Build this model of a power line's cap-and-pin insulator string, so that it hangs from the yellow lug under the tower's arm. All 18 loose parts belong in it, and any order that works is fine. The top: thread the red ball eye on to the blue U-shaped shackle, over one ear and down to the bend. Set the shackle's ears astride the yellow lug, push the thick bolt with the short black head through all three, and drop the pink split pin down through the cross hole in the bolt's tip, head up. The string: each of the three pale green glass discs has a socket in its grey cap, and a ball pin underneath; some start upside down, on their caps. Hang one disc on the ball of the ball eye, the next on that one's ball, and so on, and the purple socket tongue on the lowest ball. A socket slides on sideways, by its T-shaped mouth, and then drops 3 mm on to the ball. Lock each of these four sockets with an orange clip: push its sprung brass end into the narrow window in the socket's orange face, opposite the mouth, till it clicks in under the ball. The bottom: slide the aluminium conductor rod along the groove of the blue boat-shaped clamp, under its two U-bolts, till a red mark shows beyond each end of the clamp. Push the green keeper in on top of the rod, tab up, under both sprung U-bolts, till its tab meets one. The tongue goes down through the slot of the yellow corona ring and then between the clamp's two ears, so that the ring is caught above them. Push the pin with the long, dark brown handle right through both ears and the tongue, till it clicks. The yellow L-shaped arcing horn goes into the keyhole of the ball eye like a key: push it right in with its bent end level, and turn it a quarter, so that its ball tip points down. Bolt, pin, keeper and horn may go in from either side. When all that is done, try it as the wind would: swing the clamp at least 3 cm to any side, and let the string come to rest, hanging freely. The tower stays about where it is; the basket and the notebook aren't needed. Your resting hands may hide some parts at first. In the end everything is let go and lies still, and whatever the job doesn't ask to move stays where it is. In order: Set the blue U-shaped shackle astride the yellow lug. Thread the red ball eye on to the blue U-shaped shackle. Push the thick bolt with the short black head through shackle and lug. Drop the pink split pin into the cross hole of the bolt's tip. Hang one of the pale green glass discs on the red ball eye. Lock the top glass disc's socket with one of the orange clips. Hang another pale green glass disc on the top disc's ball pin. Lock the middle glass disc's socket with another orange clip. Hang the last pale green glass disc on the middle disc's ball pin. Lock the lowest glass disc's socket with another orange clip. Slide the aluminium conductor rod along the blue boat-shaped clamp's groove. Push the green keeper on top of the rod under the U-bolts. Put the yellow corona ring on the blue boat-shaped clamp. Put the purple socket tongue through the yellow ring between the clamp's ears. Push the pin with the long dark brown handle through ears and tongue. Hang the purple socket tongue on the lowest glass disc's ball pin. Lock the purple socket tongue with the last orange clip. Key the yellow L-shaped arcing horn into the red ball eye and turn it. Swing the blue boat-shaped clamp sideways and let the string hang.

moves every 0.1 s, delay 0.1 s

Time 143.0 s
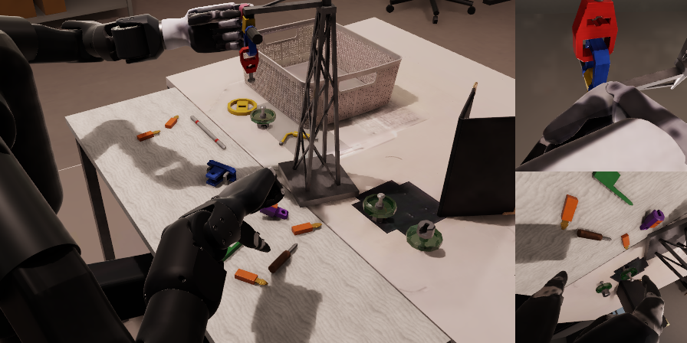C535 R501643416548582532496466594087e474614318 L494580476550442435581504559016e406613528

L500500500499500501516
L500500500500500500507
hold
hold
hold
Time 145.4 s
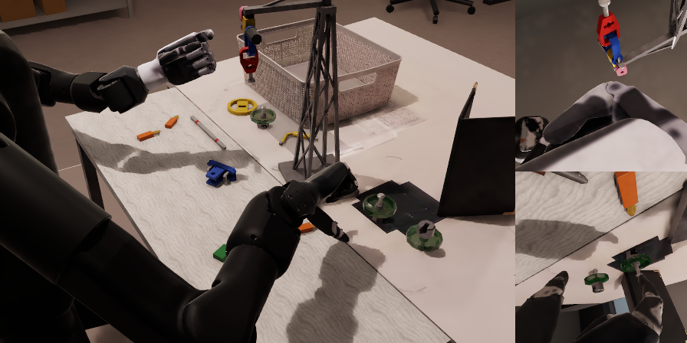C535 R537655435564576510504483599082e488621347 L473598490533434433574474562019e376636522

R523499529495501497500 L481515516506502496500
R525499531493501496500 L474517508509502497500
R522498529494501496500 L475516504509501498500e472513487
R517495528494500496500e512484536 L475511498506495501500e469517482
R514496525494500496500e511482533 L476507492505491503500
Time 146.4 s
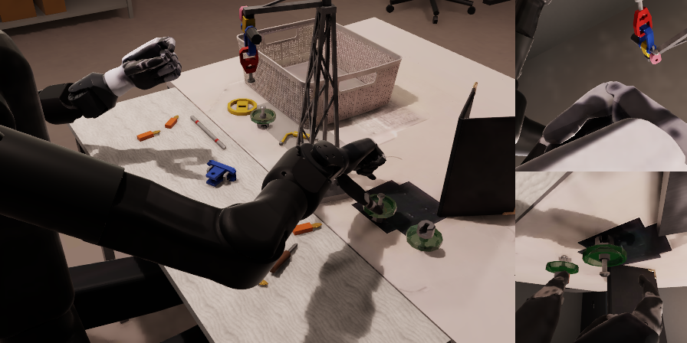C535 R552657451570571495507500600082e495614372 L455604488539447424568461562019e355645511

L490499497501496500500
R500498502e504492501 L492500497501496501500e491507489
R500498501e504491501 L493500498502496501500e491507488
R502496501 L492498497502496500500
R503496500 L492498497502497500500
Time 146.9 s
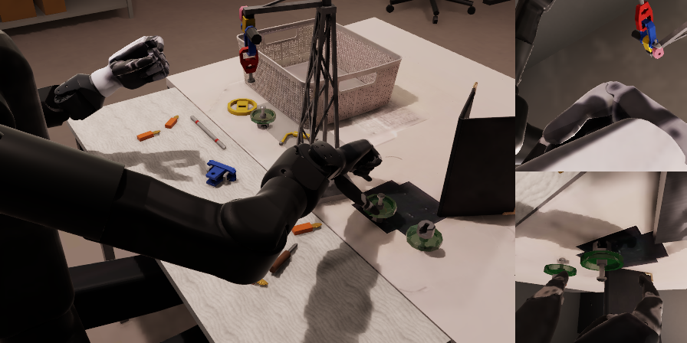C535 R551657452570571496505501600082e496613373 L451603487544450425564459565019e351647507

L495499498
L498500500
hold
hold
hold
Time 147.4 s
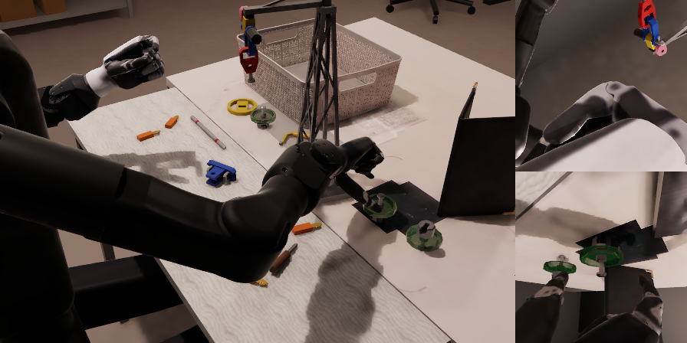C535 R551657452570571496505501600082e496613373 L450603486544450426563458566019e350648506

hold
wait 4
R502507499
R503512498
R503515497
R500512499
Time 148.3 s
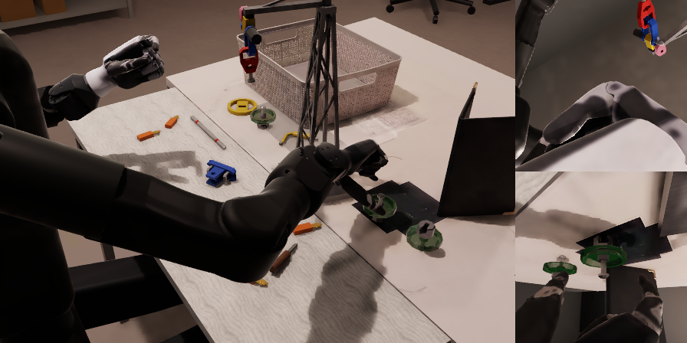C535 R553658451571571496506500600082e496613373 L450603487545450426563458566020e350648506

R499511500
R500510500
R501511500
R500509500
R500509500
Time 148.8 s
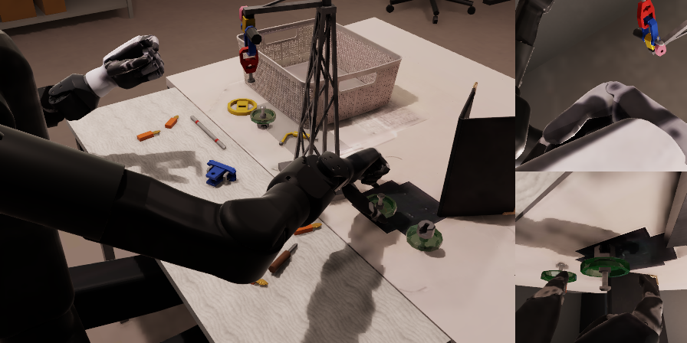C535 R554662450570571496506500600082e495615374 L450603487545450426563458566020e350648506

R500509501
R500508500
R498505500500501501465
R498503501500500501465
R498503500499500500486
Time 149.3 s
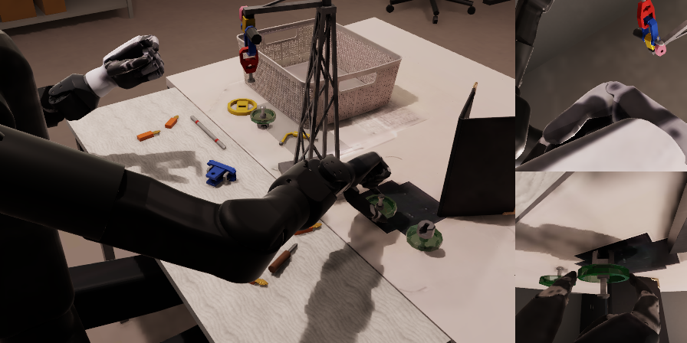C535 R555664450570571496506500600059e494615375 L450603487545450426563458566020e350648506

R498503500499500500491
R498503500500500500490
R498503500500500500490
R498503500e501497501
R499502500e502496501
hold
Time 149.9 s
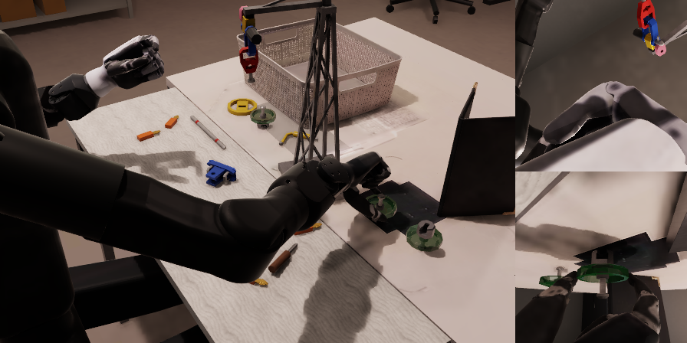C535 R555664451571570496507499600059e495615375 L450603487545450426563458566020e350648506

hold
hold
hold
R500489500 L513499498503506504526
R500477501 L527497497506512508526
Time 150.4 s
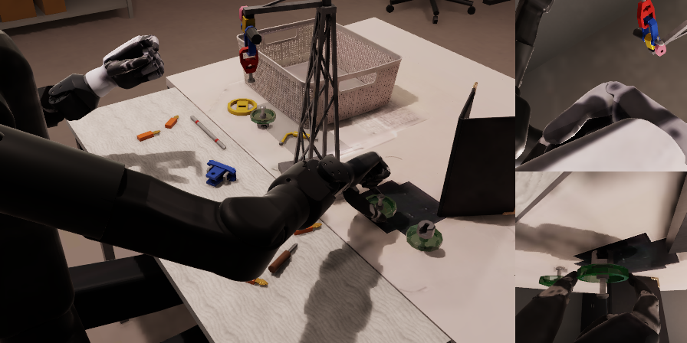C535 R555664451570571496507500600059e495614375 L450603486544451425564459565025e351647508

R496474500505503505490 L534491497510515509515
R495473500511506509490 L534486498511514508505
R494475498513507511490 L532484498511514508500
R492479497513507512490 L530485498511514508500
R489480495512507513490 L532491496511513509500
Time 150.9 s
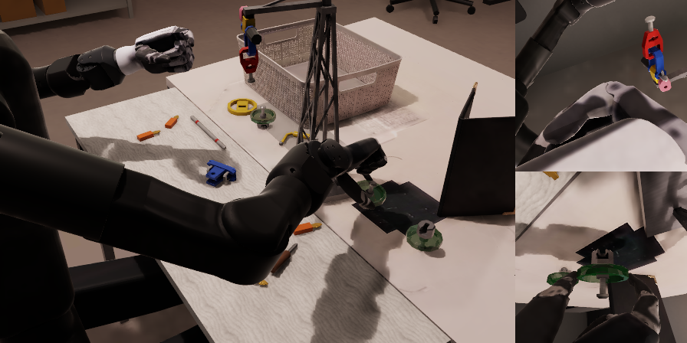C535 R548655451555583502514488598059e496612370 L465600485530470410585465540042e367635523

R487479496512506513490 L534497493511512509500
R484477496512505514490 L534501490511513509500
R482476495511504515490 L534502489511513510500
R481475494510503515490 L533501489510512511500
R479474494510503515490 L531498489510512511500
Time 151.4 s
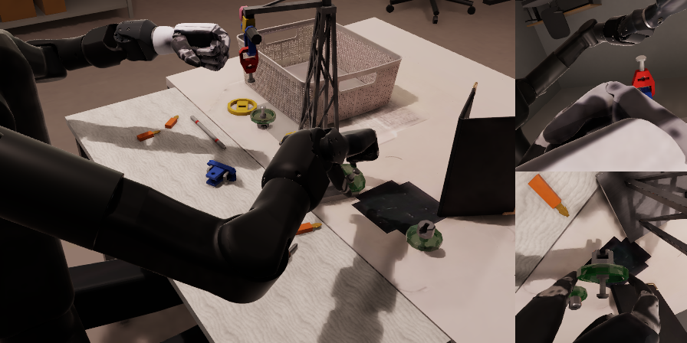C535 R537646451530594515526477594059e496613363 L480604481515491401596478516042e385621530

R477474494510502514490 L530493490510511510500e543457508
R475474494509500514490 L530489491509510510500e542452506
R485482495505500509490 L520490494508506507500
R484483495505500509490 L519486495508505507500
R476482496506499513490 L519486495508506509500
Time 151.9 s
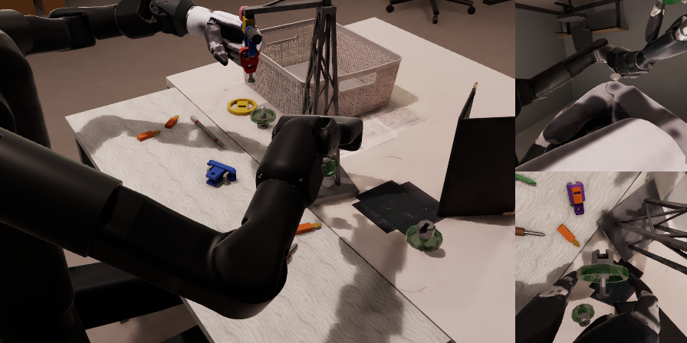C535 R525637449506596527531472591059e495613357 L491602479502506400600494501042e402606532

R480484497505499509490 L517487496507505507500
R480489499505498509490 L509488496504503502500e513470500
R472491501506497513490 L503495497e503477503
R478493501505498510490
R477497504505498511490 L501499503
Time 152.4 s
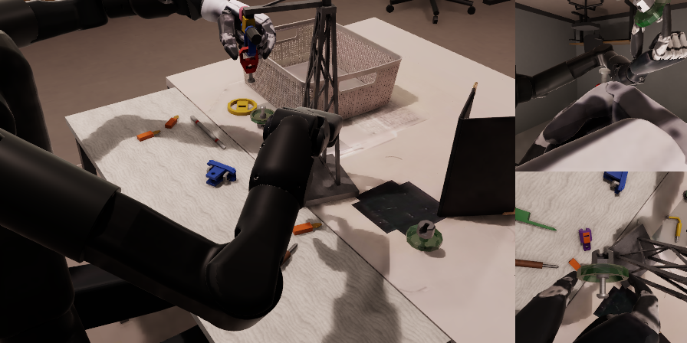C535 R513631449486593535532470590059e493615355 L495600477496512401600501496042e408595532

R471499508507498515490 L500497501
R480501506505499510490 L500498501
R479504508506499511490 Le499487502
R474503511508499515490 Le499486502
R469506514509499518490
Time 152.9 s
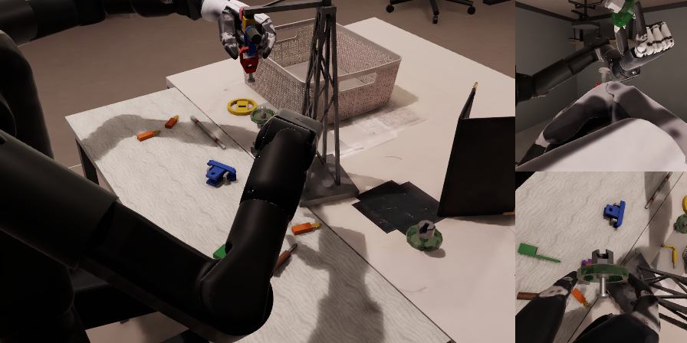C535 R502632451468585542535469589059e491620355 L495599477496511401600501496042e408593532

R469507514509499519490
R471506514509500519490
R472505513509501519490
R473503512508502519490 Le499489501
R475503512508502519490 Le499488501
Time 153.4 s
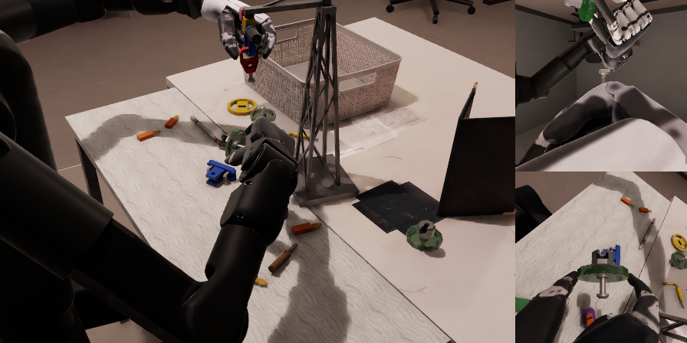C535 R487634458442561554545469584059e482633358 L495599477496511401600501496042e408591532

R477501511508502519490
R479500511508503519490
R483499511507503520490
R485497511507503520490
R491495513507503519490
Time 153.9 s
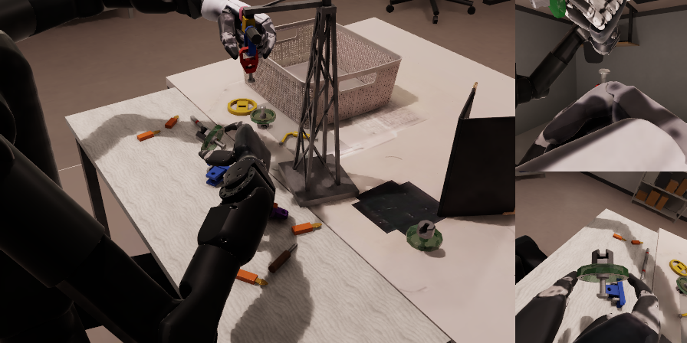C535 R478634463428533562557475579059e472643362 L495599477496512401600501496042e408589533

R494493514508502519490
R498489515508502519490 Le500492500
R500486516508502519490 Le500491501
R503483517510501518490
R505482518510500518490
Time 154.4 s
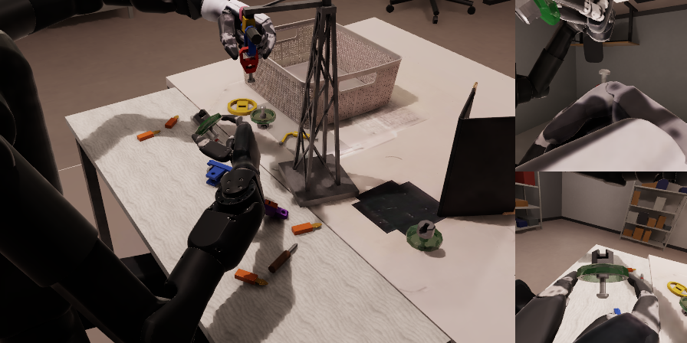C535 R477628469425500566565485575059e465649370 L495599477496512401600501496042e408587533

R507481517510500518490
R508480516511499517490
R509480515511500516490
R509481515511500516490
R509482513511500517490e494499521
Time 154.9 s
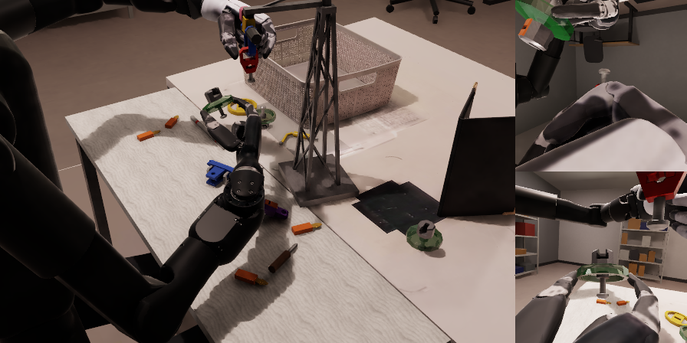C535 R482622475431467564569493572059e460651380 L495599477496512401600501496042e408587533

R510483512511500517490e494499521
R512486511511500516490
R512487510511500516490
R505491507507500510490 Le500494500
R504492505506500509490 Le500494500
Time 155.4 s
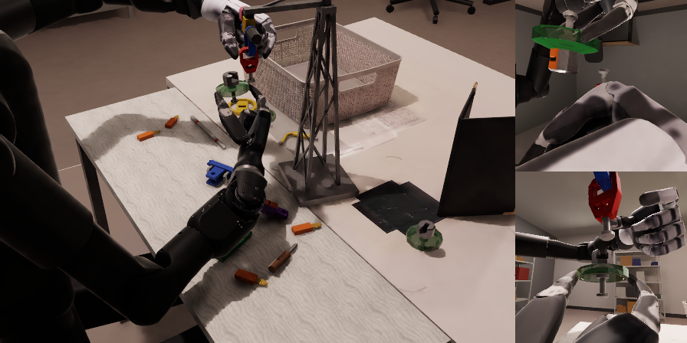C535 R487617478443441557571500570059e456651388 L495599477496511401600501496042e408586533

R508491503507500510490
R508493503507500509490
R504495500504500504490
R502495497
R504496494
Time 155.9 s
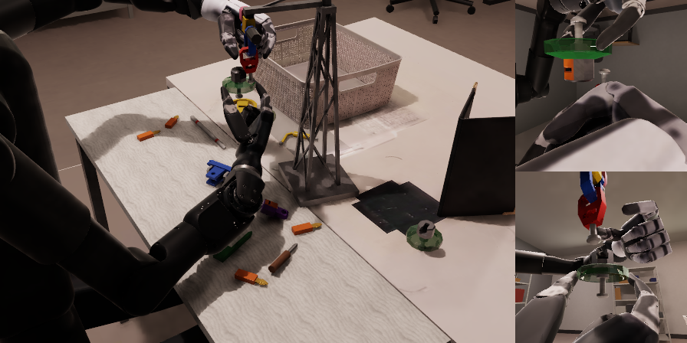C535 R490615479452430552572503570059e454651392 L495599477496512401600501496042e408585533

R504498493
R504498493
R503498495
R502498497
R500498499
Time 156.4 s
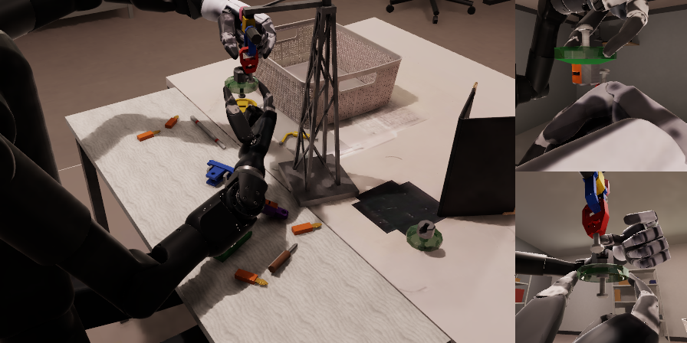C535 R492614477452429552572502569059e454651391 L495599477496512401600501496042e408585533

hold
hold
hold
hold
hold
hold
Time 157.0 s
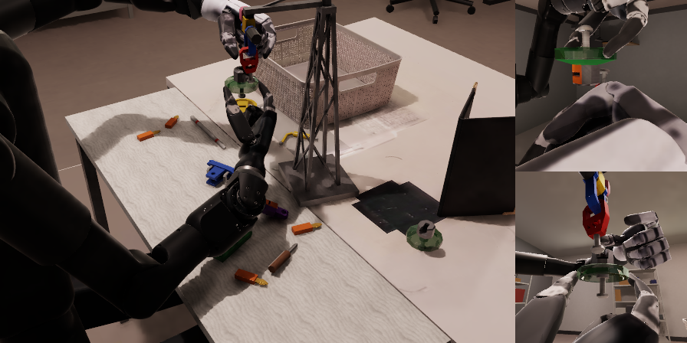C535 R492614477451429552572502570059e454652391 L495599477496512401600501496042e407585533

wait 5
R501500499500504500490 L498500494500493499500
R501500499500509500490 L496501490500487498500
R500501500500507501490 L492502489500492500500
R498502500500505501490 L493504489
R499501501500506500490 L498502492e502491499
R500501500500507500490 L500501492e503489499
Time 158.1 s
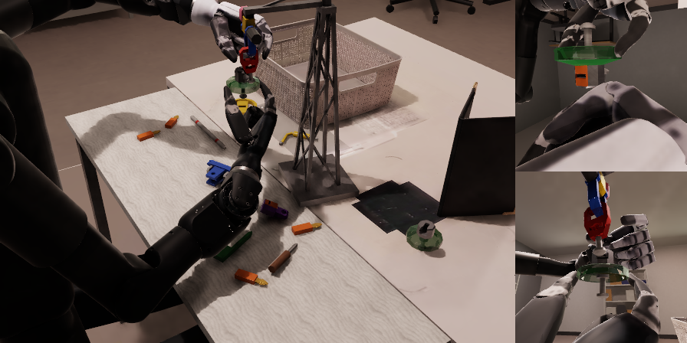C535 R492614476456430556578502563059e451653391 L495599474509511401600499509042e405585534

R499501500500506501490 L499501491
R500501499500507501490 L500499490
R500500499500509500490e491504498 L499501489
R500500500500507500490e495503497 L499502492
R498501501 L499502494501501500472e503492498
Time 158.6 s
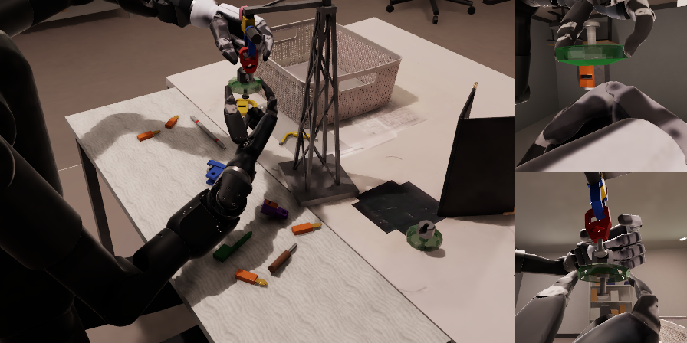C535 R493614476464430561585502553059e447654391 L495599472510511401600498510042e406582534

L500502497501500500472e502492499
L499501497501501500487
L499500498500501500495
L499500498500501500495
L499501499500501500495
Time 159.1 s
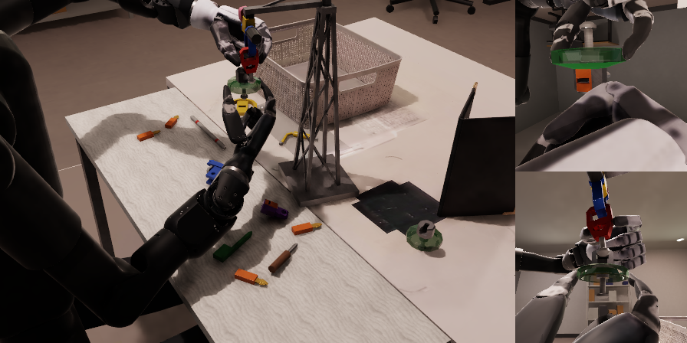C535 R493614476464430562585502552059e447655390 L495600471510512401599498510029e406580533

L499501499500501500505
hold
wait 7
R501499497502500499490
R503499495504500498490
R502500496503499498490
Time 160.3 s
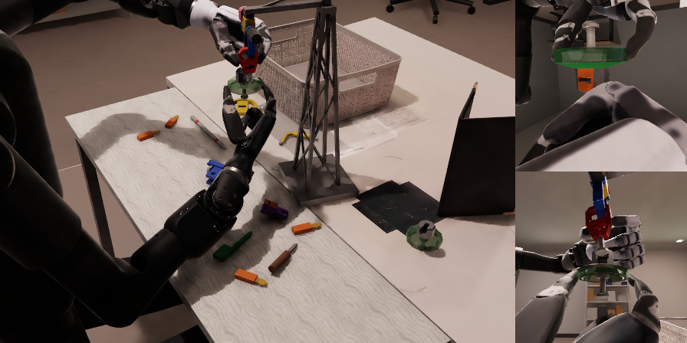C535 R493614475463429560586500552059e447655390 L495599470509512401600498509029e406580533

R503500496
R503499495
R504498493
R504498493
R504499493
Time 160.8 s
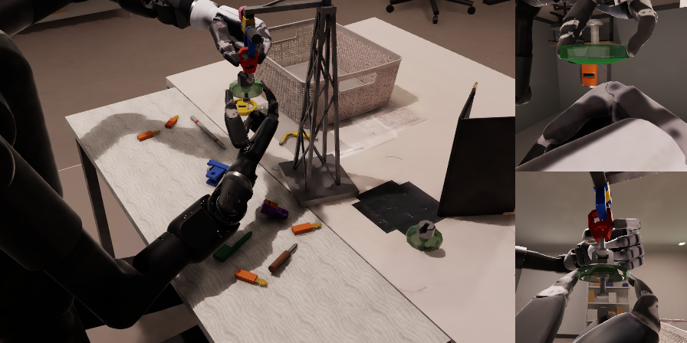C535 R494614473463429560586499552059e447655389 L495599470509512401600498509029e406580533

R504499493
R504499492
R503499492
R504500492
R506500491
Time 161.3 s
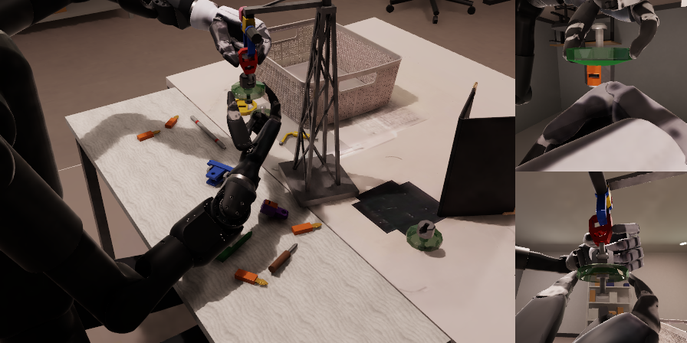C535 R495614471462429559585498553059e448655388 L495599470508511401600498508029e406581533

R505500493
R505500495
R504500496
R504500496
R503500497
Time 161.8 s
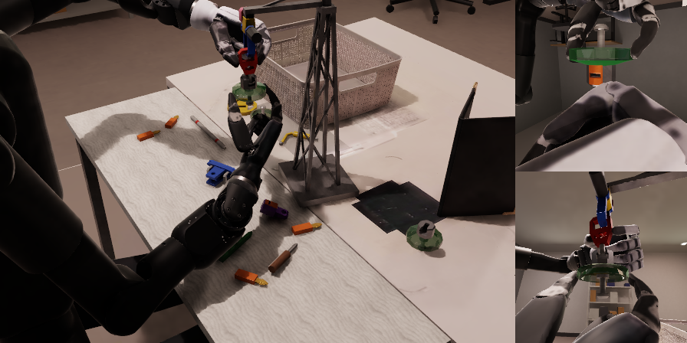C535 R495614470462429559585498553059e449655387 L495599469508511401600498508029e407581533

R503500497
R503500497
R502500498
R501501499
R499503501
R499504501
R498504501
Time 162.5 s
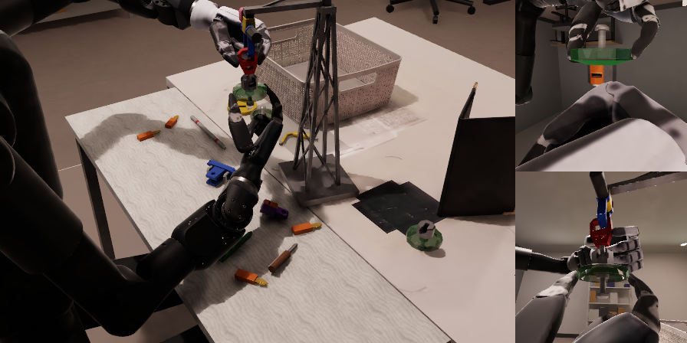C535 R495614469462429559585498553059e449655387 L495599469508511401600498508029e407581533

R499504501
R499503502
R498503502
R497502502
R497502503
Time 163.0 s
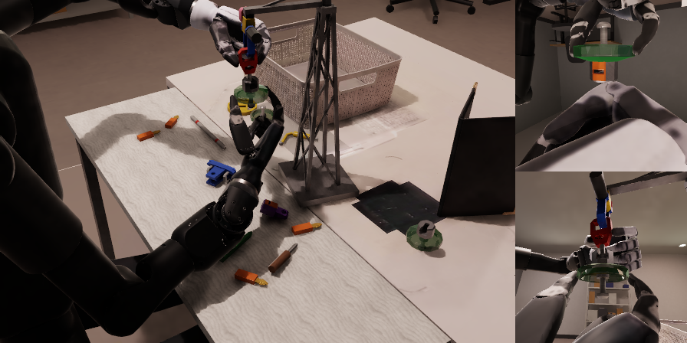C535 R496615469463428559585498552059e448655387 L495599470508512401600498508029e406581533

R497501502
R498501502
R498501501
hold
L500500499500500500521
L500500499500500500521
L500500499500500500510
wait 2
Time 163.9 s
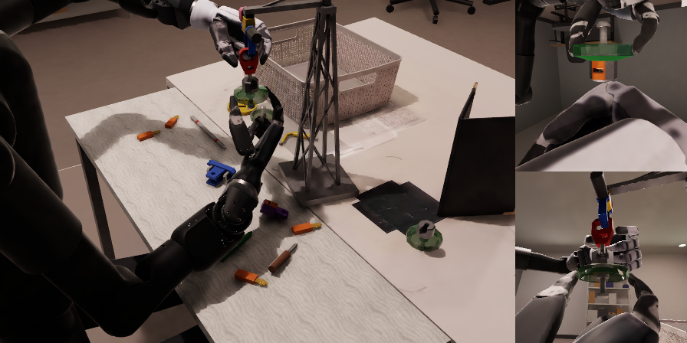C535 R496615469463428559585498552059e448655387 L495599470509512401600498508037e406580534

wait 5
L500499511
L499498521
L495504531504497498493
L490510534509496496493
L485518532512495495500
L483523529514494494500
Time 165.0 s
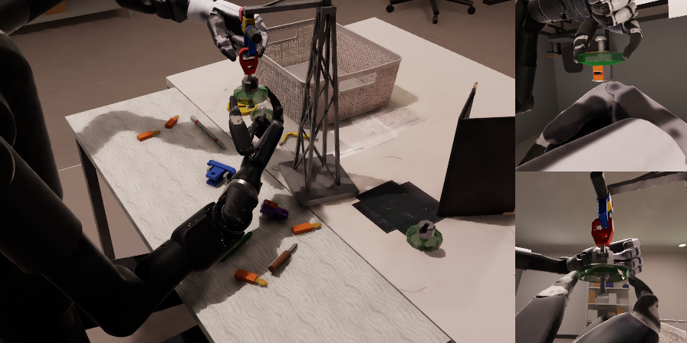C535 R496615469463428559585498552059e448655387 L492602483514522404599492513037e399580536

L487517517509496496500
L485515516509497496500
L483515520514496493500
L479516523516496492500
L478516524515496492500
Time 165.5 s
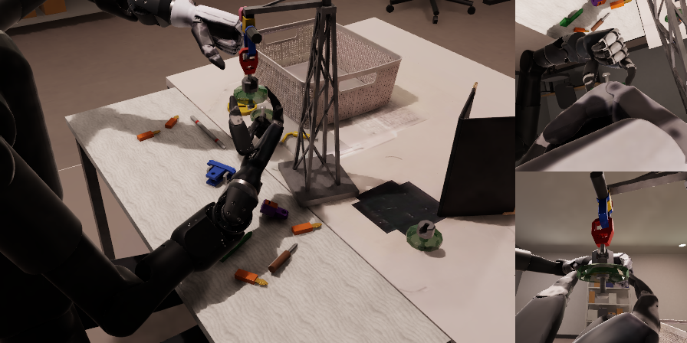C535 R496615469463428559585498552059e448655387 L486610493525542413596477516037e389580539

L477515520515496493500
L477514517516497493500
L477516509516500493500
L477518504516502494500
L478526494516505498500
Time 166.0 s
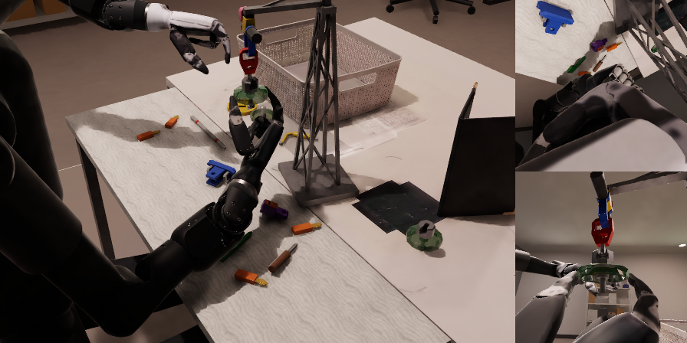C535 R496615469463428559585498552059e448655387 L476616499535561429591459508037e379580540

L479531488516507499500
L487521490509506500500
L487523489508505502500
L487529488513506501500
L488525488509505502500
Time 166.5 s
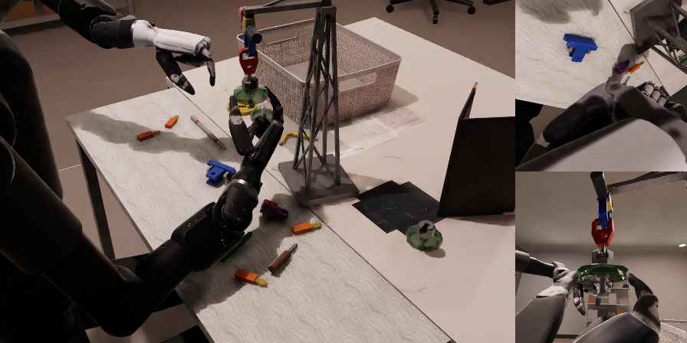C535 R496615469463428559585498552059e448655387 L469628496530577443590457489036e377582540

L488527491510503502500
L487531495516502500500
L488525494510502501500
L488524498509499502500e491526500
L488526507515496500500e467568494
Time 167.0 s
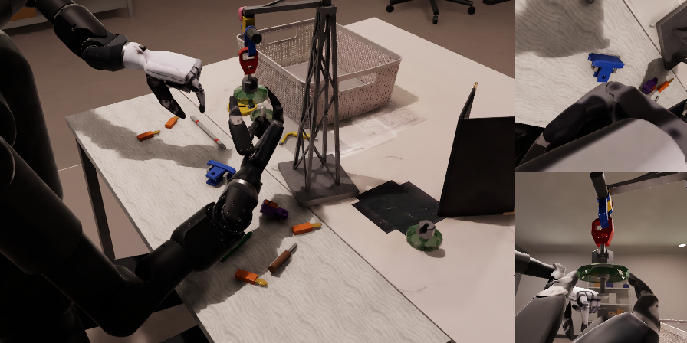C535 R496615469463428559585498552059e448655387 L465638494528587458589461479036e377587540

L483529512514492501500
L479532518513488501500
L477531527513486502500
L475529529512485503500
L478525529512489504500e472529485
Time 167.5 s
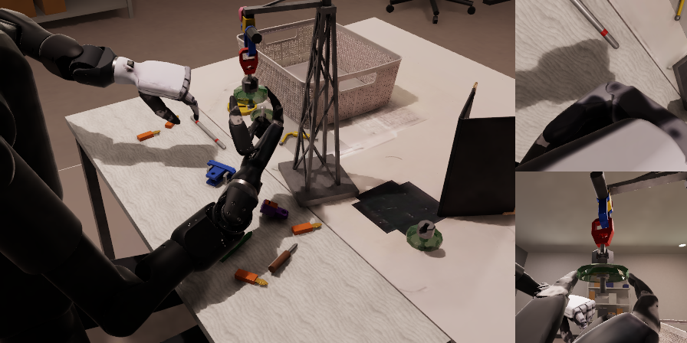C535 R496615469463428559585498552059e448655387 L459647504533594490592466479036e364611535

L482521527511494505500
L486517523510497505500
L488515529512499506500e486502496
L488515533514502508500e485501496
L490513528510501506500
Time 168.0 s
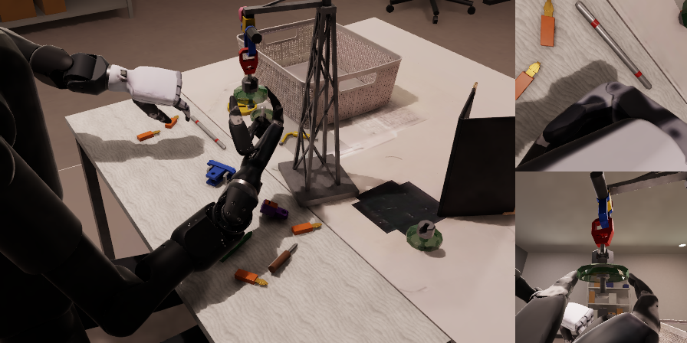C535 R496615469463428559585498552059e448655387 L453655518526595513595477477036e355617532

L488511527509501506500
L488510526510502507500
L488510527510502508500e492495500
L491508518507501506500e494500498
L493505515505500503500
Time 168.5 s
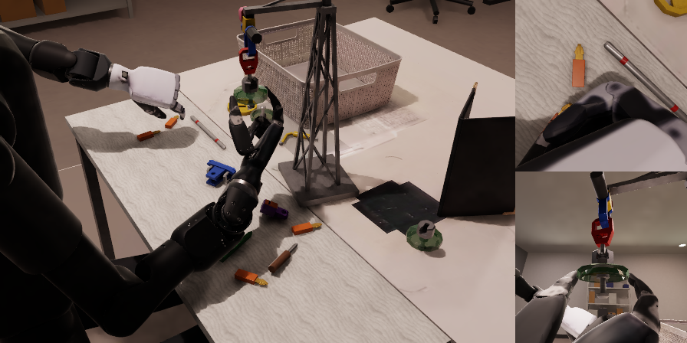C535 R496615469463428559585498552059e448655387 L449659529518595527596489472036e352614532

L492507512504501504500
L492506512504501505500
L493504511504501504500
L494504508503501503500
L495503508503501503500
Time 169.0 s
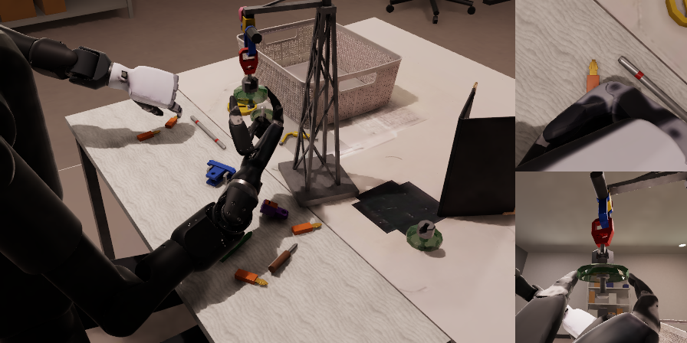C535 R496615469463428559585498552059e448655387 L446661534514594532596495471036e350613532

L495503507503501503500
L496503507503501503500
L496503506502501502500
L498502504
L498501502
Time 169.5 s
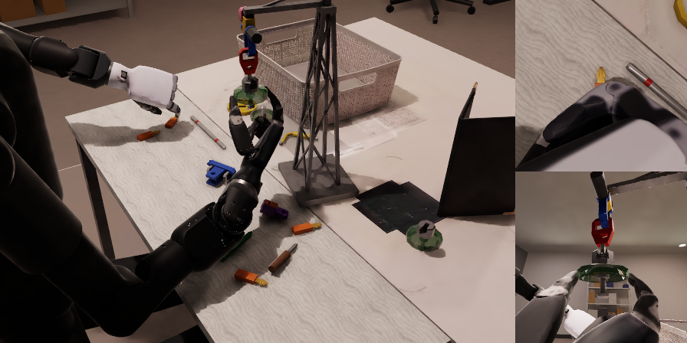C535 R496615469463428559585498552059e448655387 L444662536512593534596499470036e350612532

L498501500
hold
hold
L499502500
L499501500
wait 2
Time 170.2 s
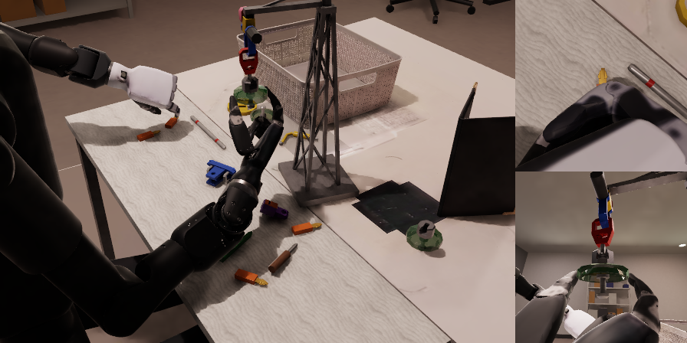C535 R496615469463428559585498552059e448655387 L444662537511593534595499470036e350612532

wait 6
L500507501
L501513501500501501500
L501514501
L501512499
L501510499
L501510499
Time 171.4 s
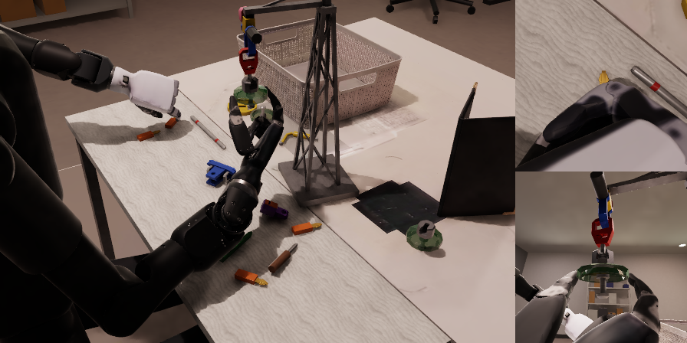C535 R496615469463428559585498552059e448655387 L444666538511593536595501469036e351614532

L501510499
L501509499
L501506499
L501504498499500499488
L501503498499500499488
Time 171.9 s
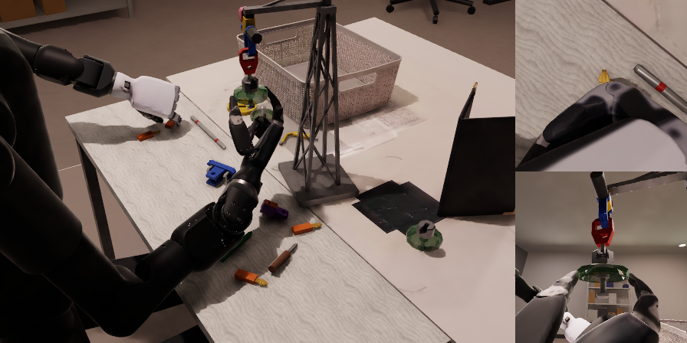C535 R496615469463428559585498552059e448655387 L444669538511593535595501469030e351615531

L501504498499500499488
L501504499499500499494
L501503499499499499490
L501501499499499499493
L501501498
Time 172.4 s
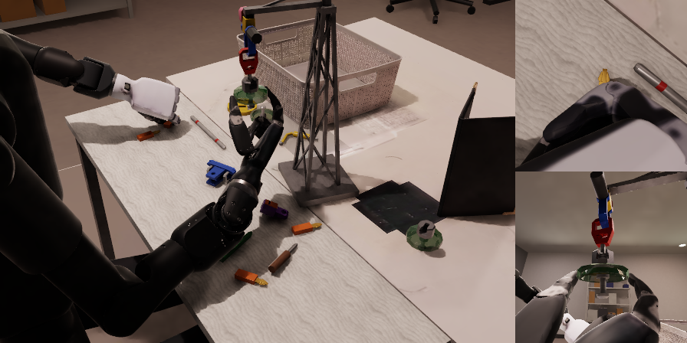C535 R496615469463428559585498552059e448655387 L445670538511593535595500469015e351616531

hold
hold
hold
hold
hold
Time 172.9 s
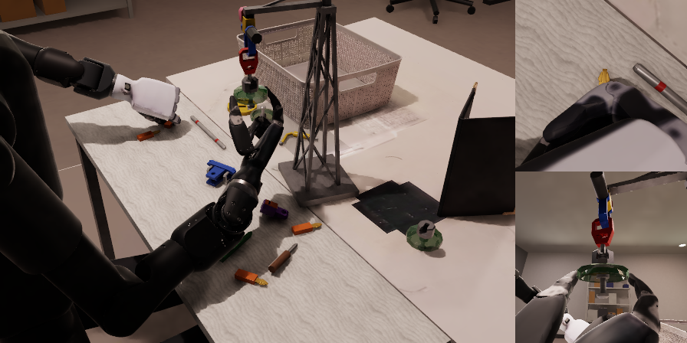C535 R496615469463428559585498552059e448655387 L445670538512593535595499470015e351616531

hold
L501490499
L502478499
L511478493493498498500
L520482488487496495500
L525488484484495494500
L527491480483495494500
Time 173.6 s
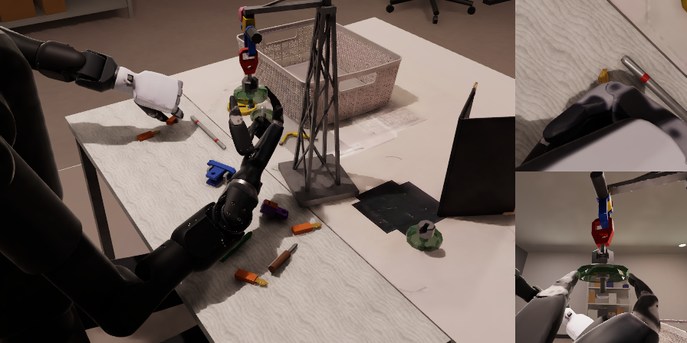C535 R496615469463428559585498552059e448655387 L448666533512597521596494474015e353616532

L527489479482496494500
L527488478481496494500
L526486478482497495500
L525485477482497495500
L524483476481498495500
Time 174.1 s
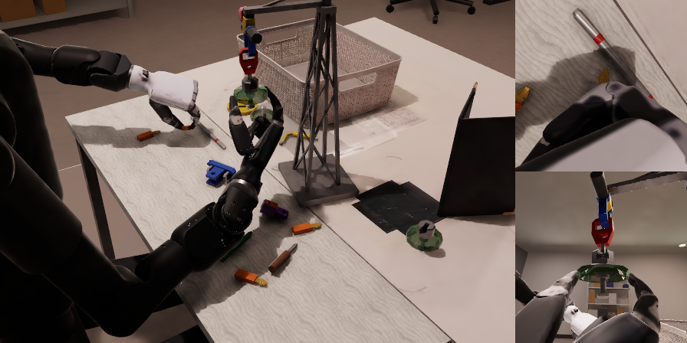C535 R496615469463428559585498552059e448655387 L460662519519597486597479486015e361623530

L523482476481499495500
L522480476481500495500
L520479476481500495500
L518477478482500495500
L517477479482500495500e513515491
